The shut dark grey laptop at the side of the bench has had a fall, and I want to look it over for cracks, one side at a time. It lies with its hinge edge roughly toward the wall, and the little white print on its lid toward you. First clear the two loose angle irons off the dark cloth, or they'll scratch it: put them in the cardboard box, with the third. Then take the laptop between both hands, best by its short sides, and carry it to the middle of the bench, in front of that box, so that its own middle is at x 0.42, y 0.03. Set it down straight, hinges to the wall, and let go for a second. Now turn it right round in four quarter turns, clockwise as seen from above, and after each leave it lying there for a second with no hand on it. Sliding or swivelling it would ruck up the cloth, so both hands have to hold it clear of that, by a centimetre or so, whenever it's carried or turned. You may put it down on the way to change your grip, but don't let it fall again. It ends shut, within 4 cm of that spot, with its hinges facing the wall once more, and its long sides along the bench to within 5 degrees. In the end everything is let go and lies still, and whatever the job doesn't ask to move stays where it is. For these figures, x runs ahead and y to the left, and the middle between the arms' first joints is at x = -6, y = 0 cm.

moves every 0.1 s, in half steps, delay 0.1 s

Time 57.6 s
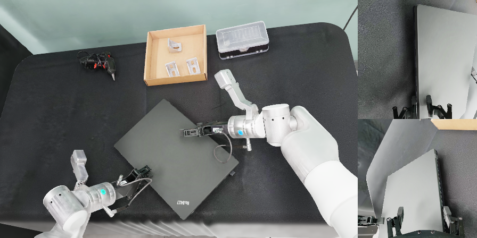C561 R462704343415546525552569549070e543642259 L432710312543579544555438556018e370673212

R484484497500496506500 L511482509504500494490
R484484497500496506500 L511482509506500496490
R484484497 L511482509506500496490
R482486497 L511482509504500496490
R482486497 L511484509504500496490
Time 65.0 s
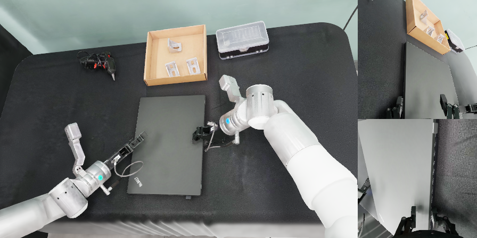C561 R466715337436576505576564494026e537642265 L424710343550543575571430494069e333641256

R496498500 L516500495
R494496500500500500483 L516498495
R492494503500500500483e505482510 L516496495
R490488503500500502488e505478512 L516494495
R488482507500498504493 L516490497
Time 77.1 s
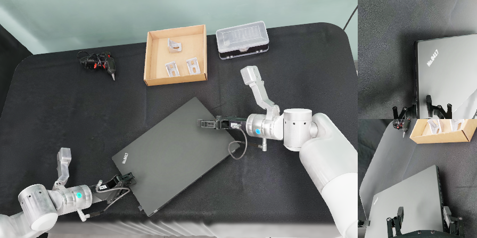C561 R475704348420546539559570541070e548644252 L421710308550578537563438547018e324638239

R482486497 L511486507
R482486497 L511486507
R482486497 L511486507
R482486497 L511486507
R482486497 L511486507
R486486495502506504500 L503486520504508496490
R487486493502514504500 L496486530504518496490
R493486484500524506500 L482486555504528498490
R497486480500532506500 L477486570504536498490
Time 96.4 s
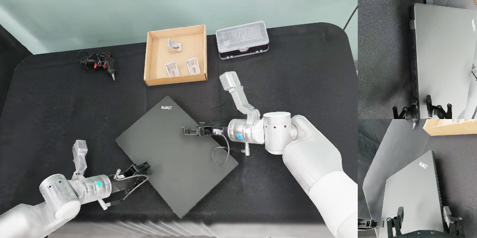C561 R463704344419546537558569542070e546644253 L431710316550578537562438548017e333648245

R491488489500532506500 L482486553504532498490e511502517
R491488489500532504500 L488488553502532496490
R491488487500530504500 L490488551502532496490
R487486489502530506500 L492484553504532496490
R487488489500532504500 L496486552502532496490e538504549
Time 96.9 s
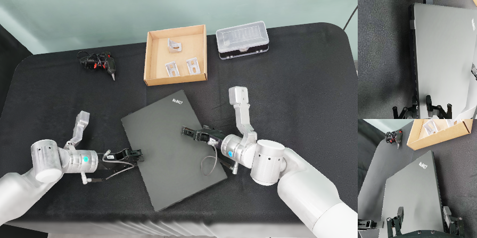C561 R464704343434545560568569523070e550648242 L425710326559578521573437526017e336646252

R487488489500532504500 L500486552502534496490e546504555
R487486491502532504500 L502484552502532496490
R483486491502532504500 L504484552502532496490
R481486491502530504500e470538478 L506486550502534496490
R481486493502524504500e471534482 L509486541500526496490
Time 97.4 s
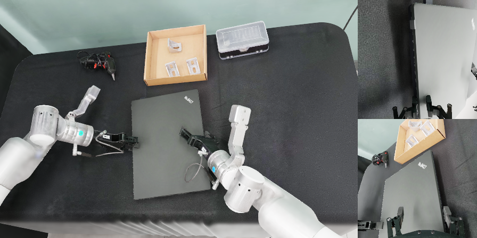C561 R464704341456546577572569500070e549653236 L422710337562578502578438502017e346645266

R482484495504518506500 L510484531500518496490
R480498497504506504500 L509498519502510496490
R480512499 L511512509
R486516501 L516518499e509482515
R488512501 L516514499e507478518
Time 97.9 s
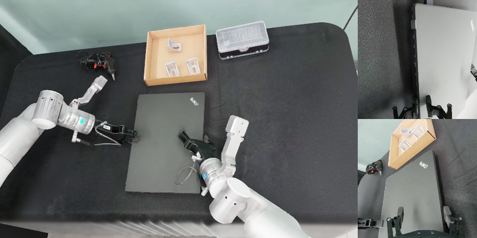C561 R464707340465545582572569492070e544658233 L421713342562578495578437493016e352636277

R486504501 L510504501
R490500501 L510500501
R498496502 L506496502500500496514
R504496500 L500498502500500496511e501482510
R512496499 L494494500500500496508e495476510
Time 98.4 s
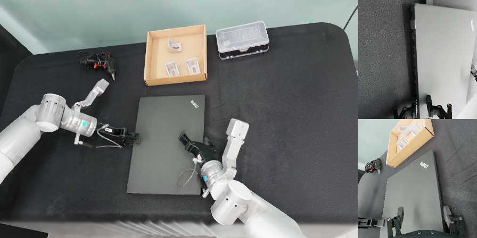C561 R463710340464544582571570494070e544659233 L421715342563577494577436493022e352634279

R520496499 L484496501
R526488496 L476486502
R530480494 L472478500
R522488496488492499500 L478480502510490499500
R516500501476482498500 L488488503522480496500e429484457
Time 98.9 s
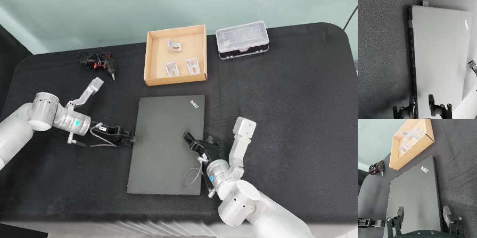C561 R467706338461544581570571494070e547655232 L418711343565576496576435493027e348630278

R519500507476478496488 L492494495524476496511e428486447
R523500508478478496488 L489496493522476498511
R523508506476478496484 L497496492524476494516
R521508509476478498490 L502500494524476494510
R517510509476480498486 L503506492522476496514
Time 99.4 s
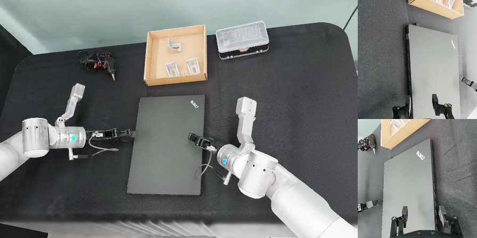C561 R468707337446562558572569493054e551649238 L418708344566570528574433494042e334628266

R513512507476480496491 L506504494522478496510
R506514506476478496486 L503506492522478494514
R506516506476478498491 L503504492524476494509
R508514505476478498487 L505506490522476496513
R506514504476478498491 L505506490522476496509
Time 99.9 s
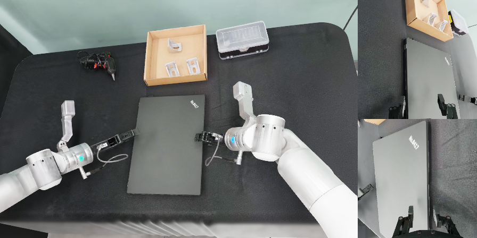C561 R470711336438573530574567493034e548646249 L420706345560557557572431494062e329632258

R503510508476478498494 L503510488522476494506
R499508510474478498500 L505518484522478494500
R499502512486488499500 L503518486510488497500
R501500510 L503514488
R506506500 L496506498
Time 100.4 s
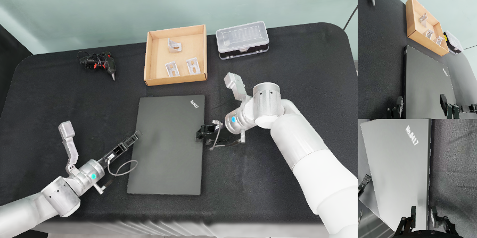C561 R469712337435576506575565494027e539644262 L421707343551543575570429493069e330638255

R506506500 L496506498
R506506500 L496506498
R506506500 L496506498
R504504500 L496504498
L496504498
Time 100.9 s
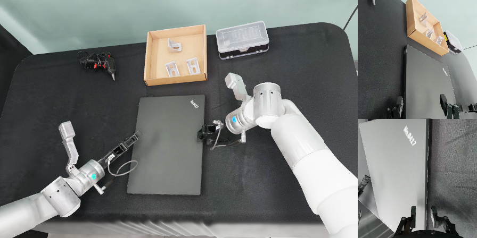C561 R470712337435576506576565494027e539644262 L421707343551543574570429494069e331638255

hold
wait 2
R492508501 L506510500
R486516503500498500500 L516518499500498500500
R482514501 L522516498
R484510501e497484514 L520510497
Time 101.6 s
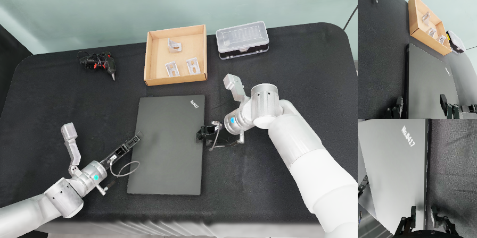C561 R468715337436576505576565494027e537644263 L422710343550544575570429495069e332640255

R488504501e503478516 L514506497
R498502500 L512504495
R498500500 L512502495
R496498500 L514500495
R496496502500500498483 L514498495
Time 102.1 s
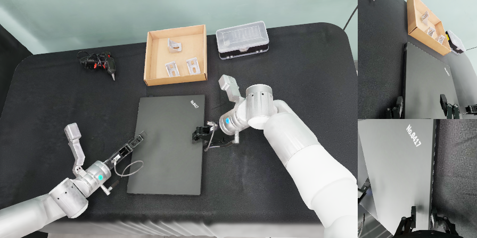C561 R466715338436576505576565494026e537642265 L424710344549543576571429495069e333641256

R494494502500500500483e503480512 L516496495
R492488505500500502489e505476514 L516494497
R490482507500500504494 L514490499
R488472507500500504493 L514480499
R489464509502500504493 L514470499
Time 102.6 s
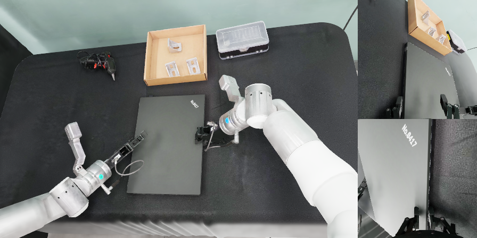C561 R467715337438578504578563493016e538639266 L424710344548545575571430496070e333640256

R491454509 L514456501
R491448509502500506504 L516446503
R489460509 L515454507506502496500
R489474509e504486506 L515468507506502496500
R488482505e502488506 L514476505506502496500
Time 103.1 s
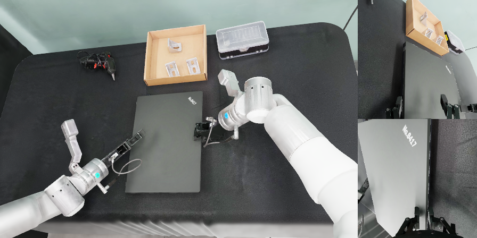C561 R467710338438578504578563494015e540636266 L424706343548546575572430497070e331638256

R488482507 L514478505506502496500
R488484505 L514478505504502496500
R488484505 L514478505
R490486505 L514480503
R490490503 L514486501
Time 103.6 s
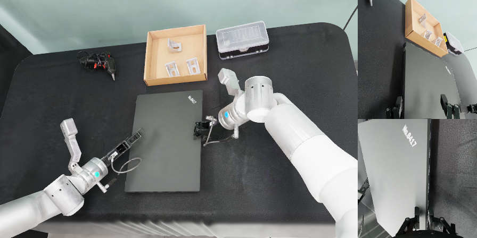C561 R467709338437578505577563494015e541635266 L424704343548545575571430497070e331638256

R490490501 L514488501
R490490501 L514488499
R490492501 L514488499
R490492501 L514488499
R490492501 L514488499
R490492501 L514488499
R490492501 L514490499
R490492501 L514490499
R490492501 L514490499
R490492501 L514490499
R491492493500508502500 L516490501502510498500
R493492482500514502500 L518490501502516498500
R491494465500522504500 L522490502502528498500
R491496457500530504500 L526490504502536498500
R488494451500532504500 L530490504502538496500
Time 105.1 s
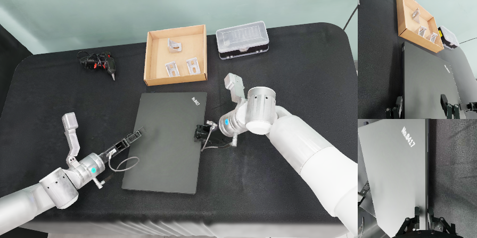C561 R467708335439578515576563483015e546636260 L425704345557545568571431487070e331636257

R488494451500532504500e533526433 L532490502502536496500
R488494451498532504500e525530434 L536492499500536496500
R487494453498532504500 L538492499500538496500
R485494455500532502500 L538494497500538496500
R483494457502532502500 L540492495500538496500
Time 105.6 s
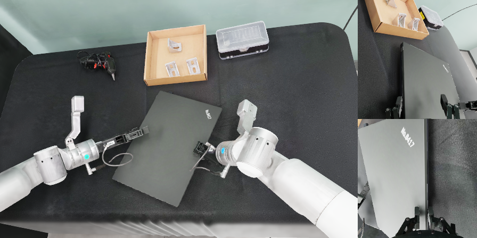C561 R467708325446578533566563460015e554640245 L429704347576545548563431465070e334634263

R483494459502530502500e500532452 L544494493498538496500
R483494461502530502500e492540450 L546494493498538496500
R477494462500534504500 L546492493500538496500
R475492462502532504500 L545492489498538496500
R478490474502524502500 L541492489498530496500
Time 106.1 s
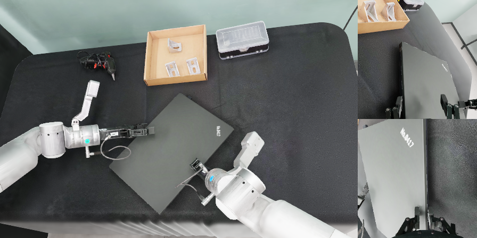C561 R465709315459578547551563441015e555646235 L435703347587545522549431447070e343633273

R481492481502518502500e480532479 L537494487498522496500
R483504493504508502500e480532479 L527508486496512496500
R488516501 L521520486496506496500
R496520506 L515526485496504496500
R499516508 L515524485498504496500e520524497
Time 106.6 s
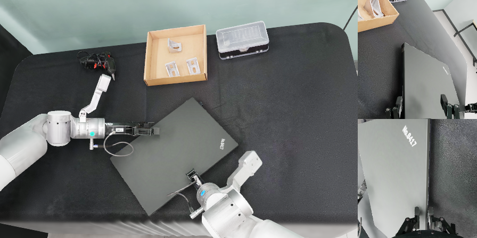C561 R462712310464578551544563436015e552651231 L438706347588545512543431442070e351633278

R499510508 L513518487498504496500e516520497
R498504506 L509512489496502494500
R502500502504500502514e497508482 L506508496
R504500496504500500512e498506478 L502508500
R507498491502500500508 L496504506
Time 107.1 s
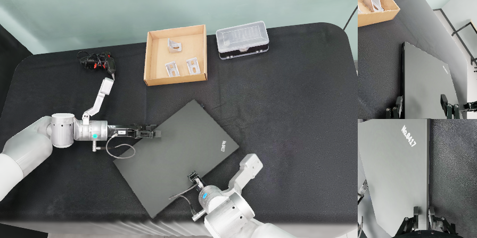C561 R462715310463577552544564436023e551652229 L439709347589544510541430441070e354636278

R507496485 L487500513
R512476479510486497500 L482480525490484505500
R516462471520474497500 L479464536480472507500
R524464500522470494509 L466466504479468510490
R526470532520472493509 L464474473479468510490
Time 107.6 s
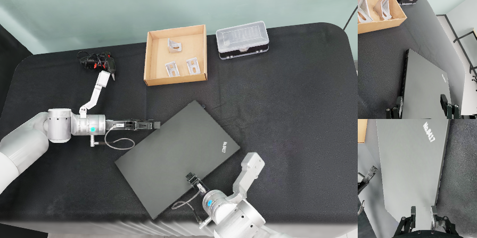C561 R463707307455570555550571450028e556647225 L438703351587546516548426453068e351634277

R525482534512484495507 L470492468484482507493
R527500540512486495509 L469508460486484505491
R528508554516480495508e499500510 L464520448482476507492
R532508556514484493505e497504510 L460524449483478509495
R528506556512484495508 L462522447482480507492
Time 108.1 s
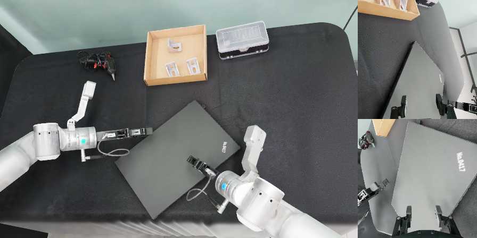C561 R467701318445563556558576472043e559643228 L433700341581552525558423474053e336632267

R525506562516478495507 L459520439480476507493e454498441
R528506556514484495505 L460524445483478509495e462500447
R526506552514484495508 L464520444484478507492
R526508558516478495508 L461520437480476507492
R526510552514484495505 L462524441482480507495
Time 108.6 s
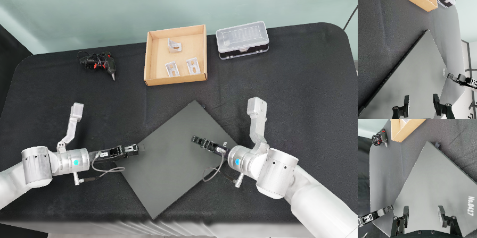C561 R471700333436555553562578494054e557644234 L427701328574559532564423496042e326631255

R526508552514484495508 L464522443482480507492
R524510552514478495507 L461522435479476510492
R526508552512484495505 L464522441483480509495
R521516547512486495507 L468526444482482507493
R519522539512484493506 L468530446482480507494
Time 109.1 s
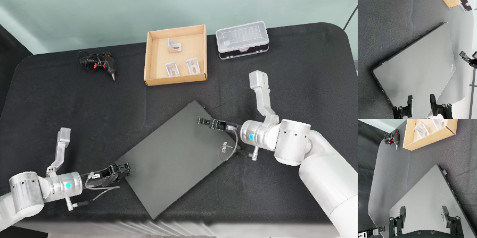C561 R475698346427548549561577516064e552644243 L421702315565566536565426517031e320626246

R521522535510486493500 L468530450484482507500
R518518527508490495500 L473528460486488507500e492500475
R513528511508490495500 L480532477486488507500e501514484
R508536497506490496500 L487534491488486505500
R508538493504492494500 L491534493488490505500
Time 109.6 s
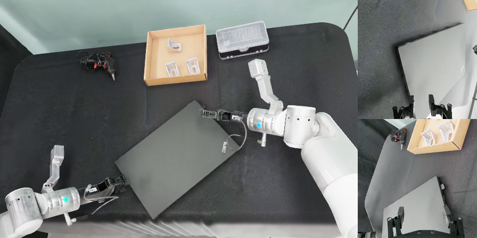C561 R477700352422544544559574531069e548644251 L418706307559572538564430532027e318626241

R508534495504494494500 L488532495488492507500
R508530495504494496500 L488530497490490505500
R510532493504494496500 L488528497492490505500
R510532493504494496500 L488530495490492505500
R508528495502496496500 L487528493492494505500e505520490
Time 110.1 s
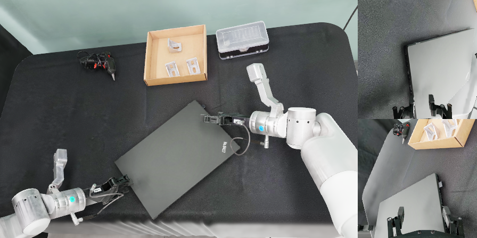C561 R477704351419542541557572539069e546645254 L418710308555574538562433541027e320629242

R508522497 L487522493494496504500e503516488
R508516497 L487520489494498504500
R510516495 L487516493494498504500
R508516495 L488516495
R508516495 L488514495
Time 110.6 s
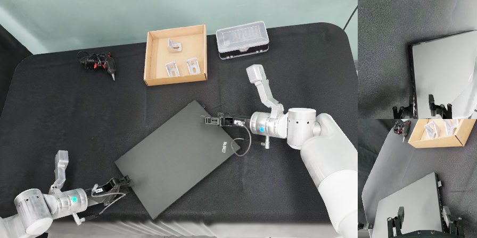C561 R476706351418542540556572541069e545645254 L418711307554575537562434543027e321631241

R508512497 L488514495
R508508497 L492510495
R504506498 L494508496
L496506498
L496504498
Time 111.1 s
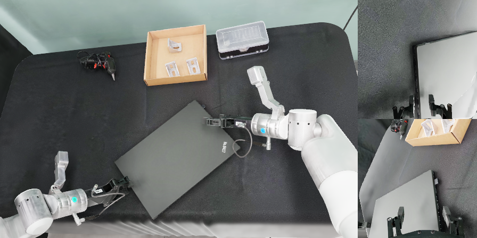C561 R478707351419543540558571540069e545645254 L417713307553577537563436544027e321631241

hold
hold
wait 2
R490508497500496500500 L512506503500498500500
R479518493500494500500 L525514506500496500500
R477514494 L527512508
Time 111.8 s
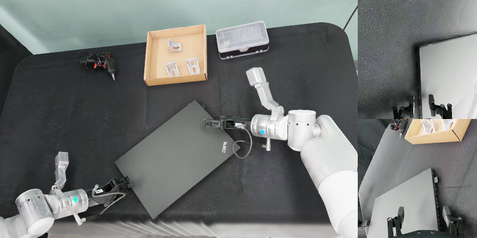C561 R477709350419544539558571541069e544645255 L417714307552577537562436545027e321632241

R483508493 L519508507
R489504493 L511500509e510522493
R489504491 L509496507e509522489
R491502491 L508494505
R489500489 L508494505
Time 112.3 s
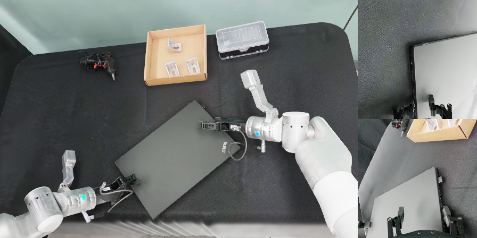C561 R474710350419543539557570542069e543646255 L421715309551577537562437546027e324637242

R489498489 L509492507502500498483
R487496491 L509490507502500498483
R487492493 L509484509504500498487
R485490493 L509480511504500496491e505514488
R486480495 L509472513504500496491e503514486
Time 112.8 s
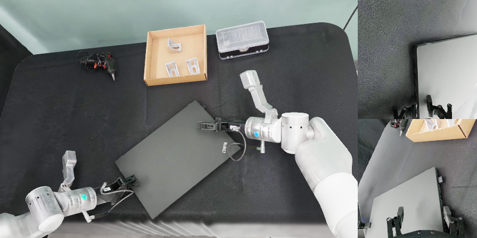C561 R474710349420545539559570541070e544646254 L420716309550578536563438547018e324638242

R486470497 L511464513504500496491
R486456499 L513454511504500496490
R484444501502498506500 L513444513506500496490
R484452503504498506500 L513456515506500496490
R484470501502496506500 L511472513506500496490e504508494
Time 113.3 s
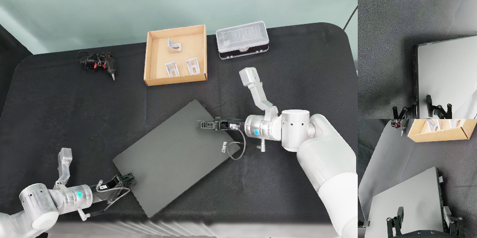C561 R474705349420546539560570540070e546645253 L420711309550579536563438547018e324638240

R482480499502496506500 L511480511506500496490e504510494
R482480501502498506500 L513482511506500496490
R482480501502498506500 L513482509504502496490
R482480501502498506500 L515482509504502496490
R484484499500496506500 L513484507
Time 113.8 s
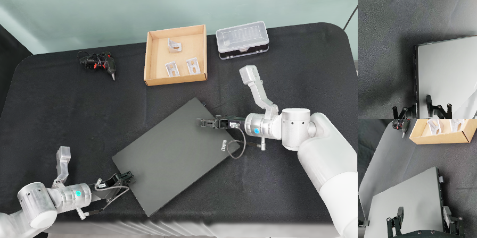C561 R474704349420546539560569541070e547644253 L420710309550578536563438547018e324639239

R484484497500496506500 L511486507
R482486497 L511486507
R482486497 L511486507
R482486497 L511486507
R482486497 L511486507
R482486497 L511486507
R482486497 L511486507
R482486497 L511486507
R482486497 L511486507
R482486497 L511486507
R486486495500506504500 L503486520504508496490
R489486493500514504500 L496486532504516496490
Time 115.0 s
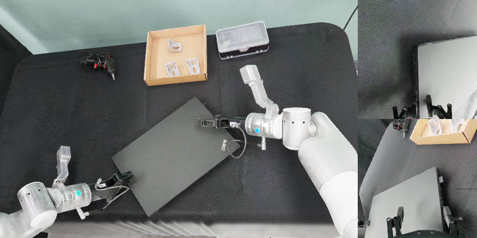C561 R474704349420546540560570540070e547644252 L420709309551578536563438546018e324639240

R495486484502524506500 L484486557506528498490
R497486480502532506500 L479486572504536498490
R496488474500536504500 L478484580504536496490e531522544
R494488474500536504500 L482484582504536496490e542528553
R490490473500536504500 L488486581504536496490
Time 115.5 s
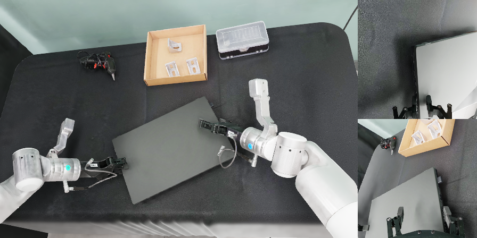C561 R476704347435545561569569522070e552647240 L414710322559578519574438525017e328639248

R488490473502536504500 L494484583504536496490
R486488473502534504500 L498484582502536496490
R484490473500534504500 L502484580502538494490
R480488479502528504500 L509484566502530494490
R475486484502520506500e479528482 L504482554500524498490e549404601
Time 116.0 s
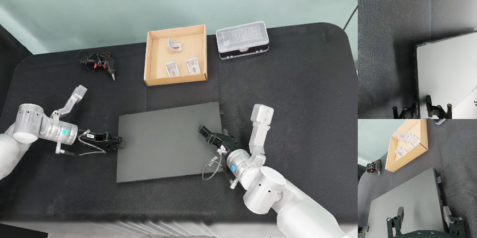C561 R477704341460545580572569497070e553650230 L410710339563577499577437500016e342639267

R475500492502508506500 L507494536502514500490e541438563
R478512496 L509508519
R486516499 L516518501500502496504
R488514501 L518516497
R490506503 L516510499500500494490
